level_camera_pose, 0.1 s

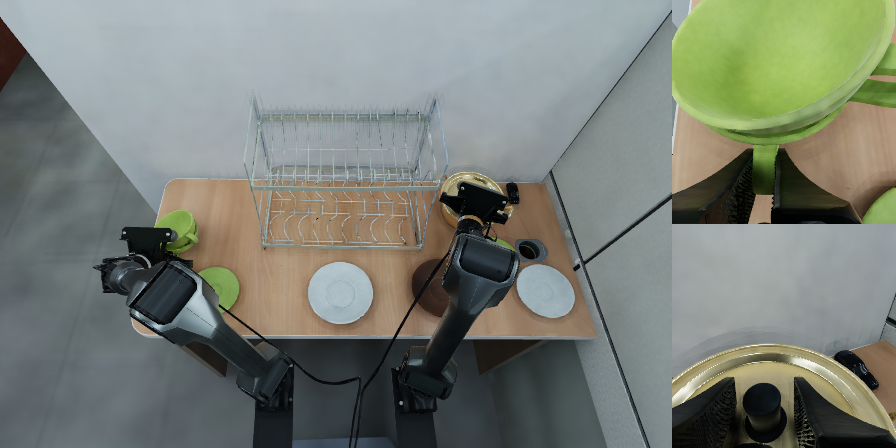R 372 839 592, 37 32 88, 92 3 -39, 39. L -400 899 427, 4 84 54, 100 -3 -3, 13. Camera 936, 1 86 51, 100 -1 0
R593710398537532588592503461039 L400725357504584554600497497013

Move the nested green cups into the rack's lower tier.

R593710398537532588592503461040 L400718357505584555600498495000
